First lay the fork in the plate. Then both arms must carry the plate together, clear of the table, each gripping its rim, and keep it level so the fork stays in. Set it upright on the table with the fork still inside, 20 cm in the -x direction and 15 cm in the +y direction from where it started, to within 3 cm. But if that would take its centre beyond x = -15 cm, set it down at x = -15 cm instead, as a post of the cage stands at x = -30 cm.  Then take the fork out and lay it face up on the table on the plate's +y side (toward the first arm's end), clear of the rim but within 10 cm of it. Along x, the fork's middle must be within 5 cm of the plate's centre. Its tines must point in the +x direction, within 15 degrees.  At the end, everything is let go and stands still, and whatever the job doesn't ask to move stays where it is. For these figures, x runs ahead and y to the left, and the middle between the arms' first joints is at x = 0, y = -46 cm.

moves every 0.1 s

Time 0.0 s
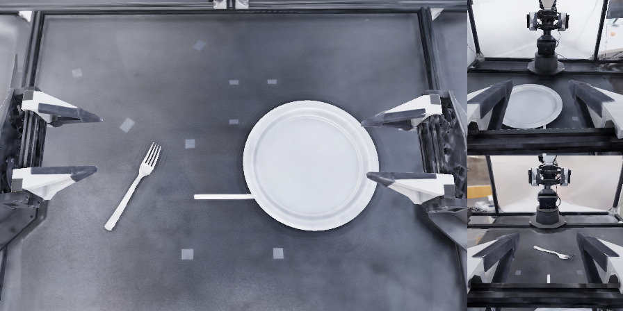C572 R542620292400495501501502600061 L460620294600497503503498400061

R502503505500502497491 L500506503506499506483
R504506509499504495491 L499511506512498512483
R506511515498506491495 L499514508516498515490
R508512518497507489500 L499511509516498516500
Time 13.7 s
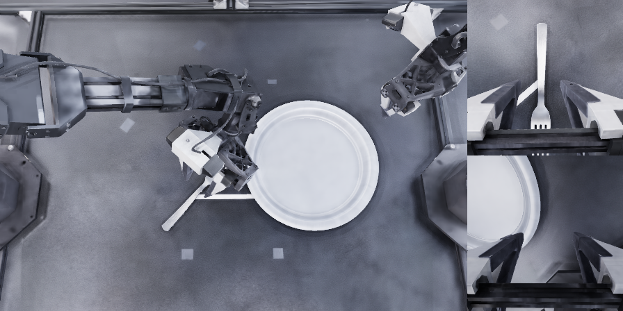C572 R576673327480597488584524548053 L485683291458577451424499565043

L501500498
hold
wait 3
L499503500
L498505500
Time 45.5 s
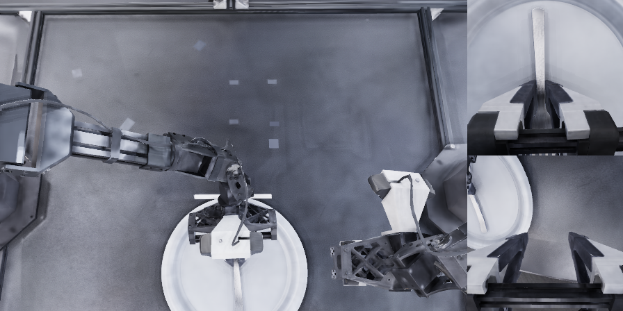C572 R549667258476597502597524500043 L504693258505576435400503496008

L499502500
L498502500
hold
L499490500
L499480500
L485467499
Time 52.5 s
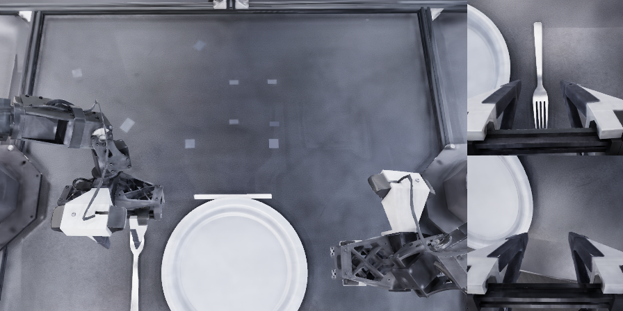C572 R549667258476597502597524500043 L457670264499576435400499500041

done
